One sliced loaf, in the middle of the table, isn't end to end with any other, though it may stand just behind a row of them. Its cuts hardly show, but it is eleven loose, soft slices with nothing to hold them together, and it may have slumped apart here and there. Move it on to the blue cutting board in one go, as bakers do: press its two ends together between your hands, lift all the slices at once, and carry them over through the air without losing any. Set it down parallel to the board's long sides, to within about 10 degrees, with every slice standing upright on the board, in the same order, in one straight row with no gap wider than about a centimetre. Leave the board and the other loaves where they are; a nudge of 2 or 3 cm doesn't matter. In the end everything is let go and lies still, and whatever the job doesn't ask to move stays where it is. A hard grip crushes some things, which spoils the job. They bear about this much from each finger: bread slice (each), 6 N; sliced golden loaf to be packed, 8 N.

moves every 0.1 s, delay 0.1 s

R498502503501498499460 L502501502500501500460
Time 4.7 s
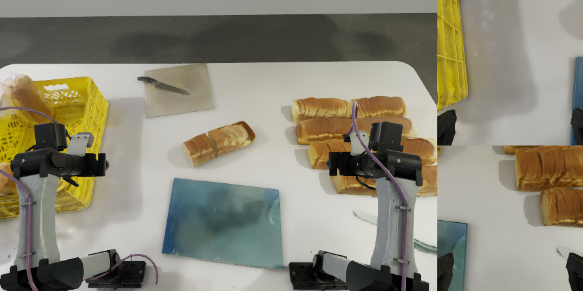C557 R590673344500588548600501498090 L392674346501590544600499500090

R496503507502496499460 L504502503500503500460
R491508516505490498460 L510505507501506499479
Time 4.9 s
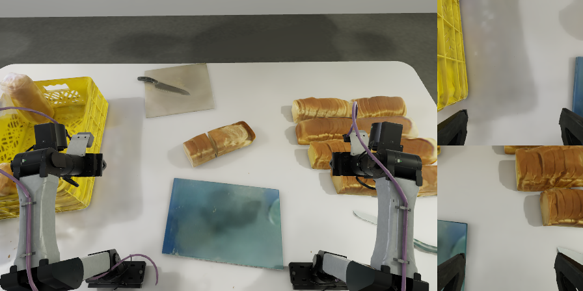C557 R590673344500588548600501498061 L392674346501590544600499500061

R486510524507485496460 L515508512501509499500
R479514535511478495465 L522513518502513499500
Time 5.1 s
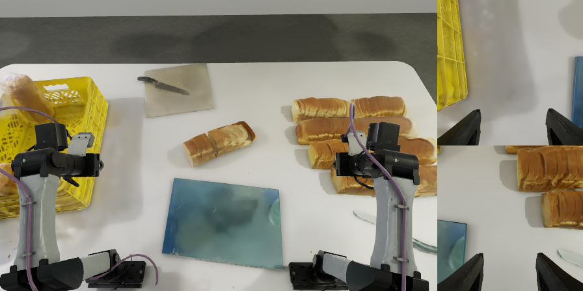C557 R589675346500588548600500501032 L392675346502590543600499498051

R475514544515473494485 L527515524504516498500
R471518554519468493500 L532518528505519497500
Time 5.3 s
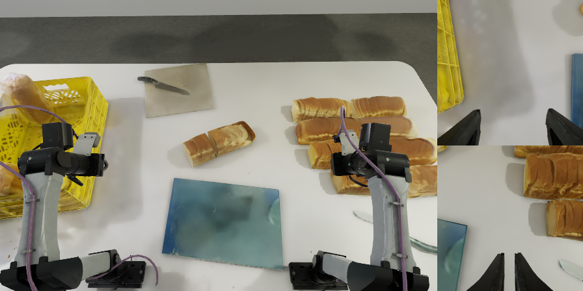C557 R586679349496586550599498511006 L395677348504590542600499493051

R468520561521464492500 L535518531506522497500
R464524569524460491500 L538521535507524497500
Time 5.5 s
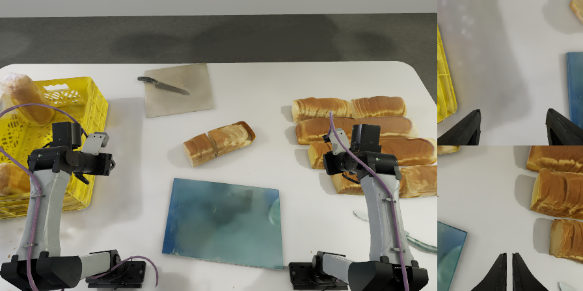C557 R581684355491584554597494526004 L400681351509590542599498484051

R461525573526457490500 L541524537508526496500
R458528576528454490500 L544528539508527496500
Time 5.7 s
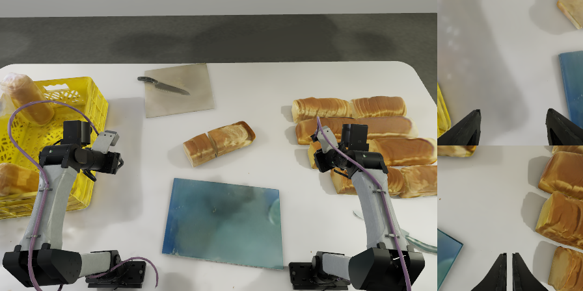C557 R576690364483580557590489542004 L405685356515590541596497473051

R456528578529453490500 L546529540509528495500
R454530579531451490500 L547531541510529495500
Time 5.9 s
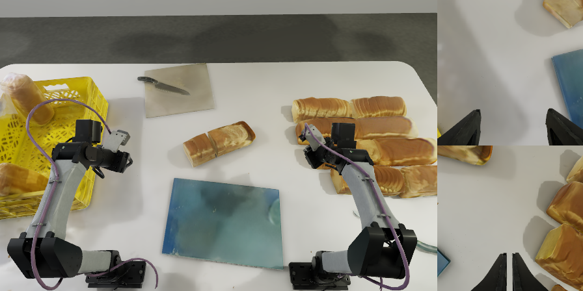C557 R571698374473576559579482559004 L411691361521589540592496461051

R452532577531450490500 L548533541510529495500
R452531575532450490500 L548534540510529494500
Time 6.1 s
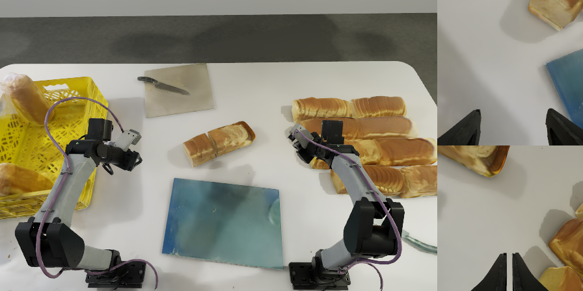C557 R564707385462572558563474573004 L417697366528588538586495449051

R452525575533451491500 L548535539510529494500
R453522570533453492500 L545535536510528494500
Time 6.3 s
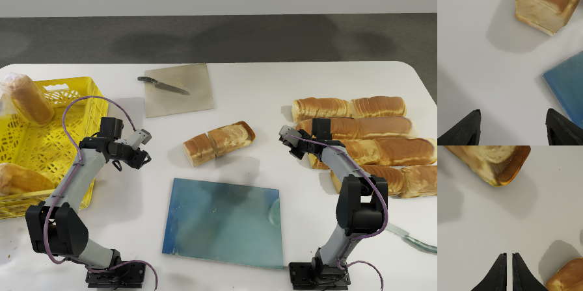C557 R558717396452568555544464583004 L423704372534587535579494438051

R454525563530455493500 L544535534510527494500
R457528553526458494500 L542531532510525494500
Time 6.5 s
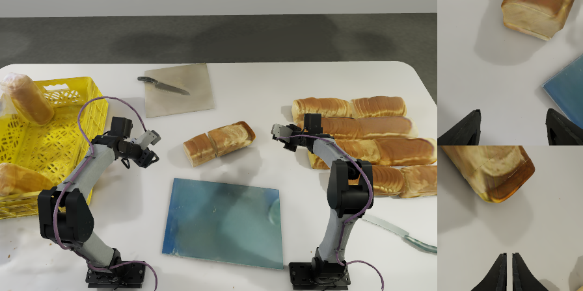C557 R552723408442563552524452584004 L429712377539586531570494429051

R460531545522461494500 L540526531510523494500
R465530532516466495500 L535517530510520494500
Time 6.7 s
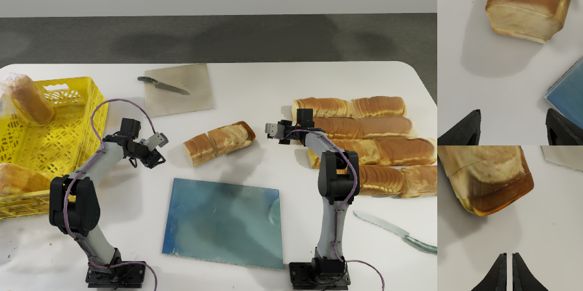C557 R546728418435558549506440580004 L434720380543586527562493422051

R469530522512470496500 L531513527510518494500
R475524509506477497500 L525507520508514494500
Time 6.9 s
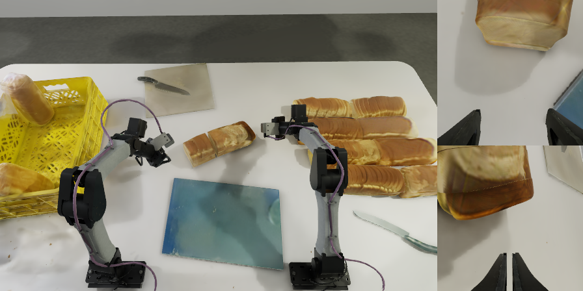C557 R541733426430556544492432573004 L438724384547585525555495417051

R480521500502482499500 L520504515507512495500
R485515492499488500500 L515499510505509495500
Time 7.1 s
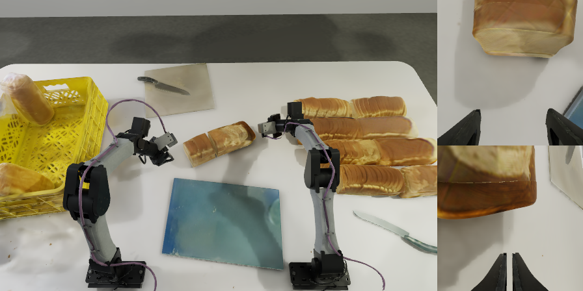C557 R539736430427555541483428568004 L441727387549584525550496414051

R488510490497491502500 L512495508505506496500
R490508489496494502500 L510495506504505496500
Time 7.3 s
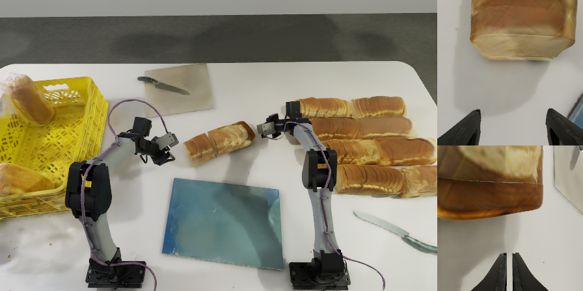C557 R538737430426556538479428566004 L442727388550583524548497412051

R491506492497495503500 L509495505503504496500
R491507492497496503500 L509496504502504496500
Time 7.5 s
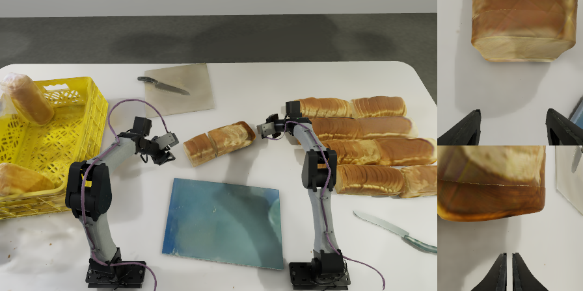C557 R538737430426556537478428566004 L442727388550583525547498412051

R491507492497496503500 L509496504502504496500
R492507494497497502500 L508496503502503497500
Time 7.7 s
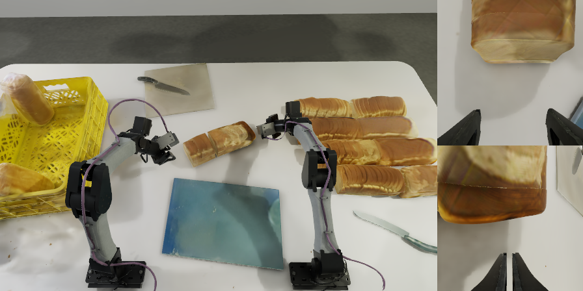C557 R537737429425556536478428566004 L442727388551582525546498411051

R494505495498498502500 L505498502501502498500
R497502498 L503499501
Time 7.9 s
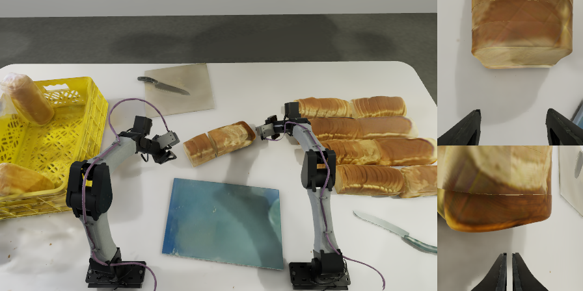C557 R536739428424555533478429567004 L443726389553581525545498411051

hold
hold
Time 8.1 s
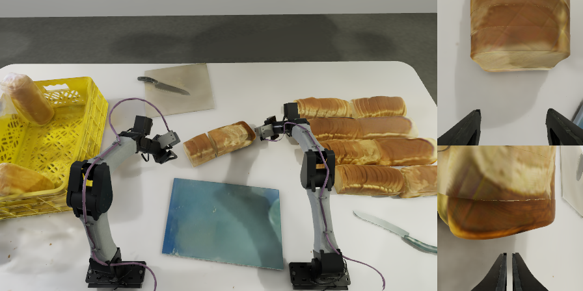C557 R535739427423555532478429567004 L444726389554581525544498410051

R502499501
R502499501
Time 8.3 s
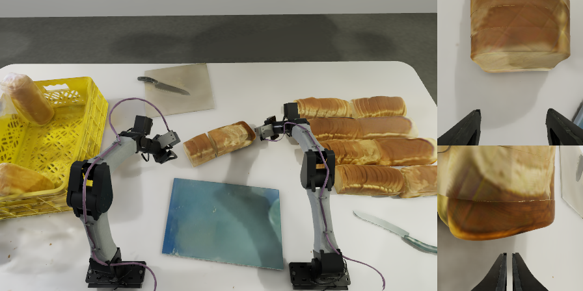C557 R535739427423555532478429567004 L444726389554581525544498410051

R502500501
R502500501
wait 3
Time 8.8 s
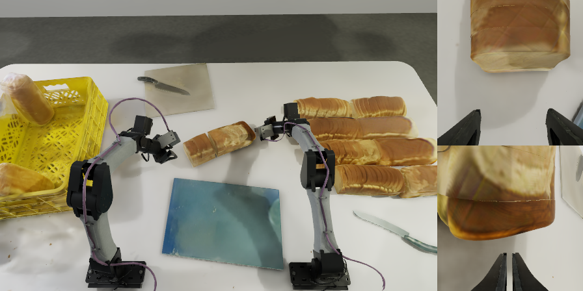C557 R535739427423555532478429567004 L444726389554581525544498410051

hold
hold
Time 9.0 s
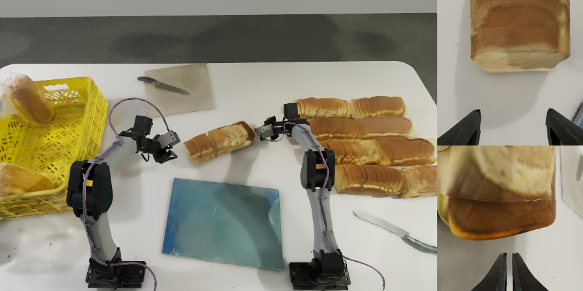C557 R535739427423555532478429567004 L444726389554581525544498410051

hold
R499499502 L502512500500498501500
R498500504501501501500 L504522502499496501500
R497505505501502503500 L509535501499496503500
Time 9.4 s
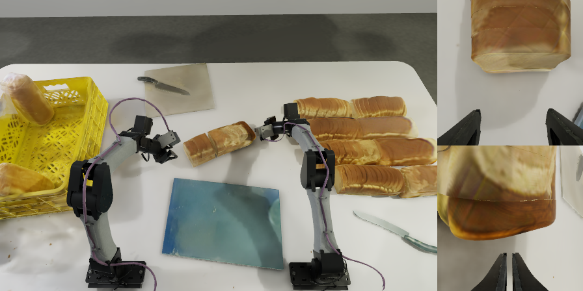C557 R535739427423555532478429567004 L445726390554580525544499410051

R496511506500502504500 L511546497497496504500
R494518502498502504500 L512547497497497504500
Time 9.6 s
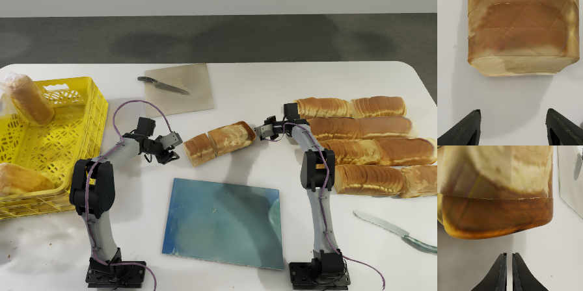C557 R535740428423554534479428567004 L447731390553581525545498411051

R493520500498501504500 L513541500497497504500
R490522497497500504500 L515528508500497503500
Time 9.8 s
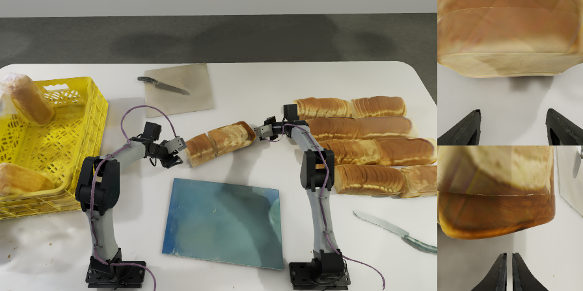C557 R535741429422553535482428567004 L449739389552582523544497410051

R488521496497498503500 L519518514502496502500
R485515496498497502500 L522506518503497500500
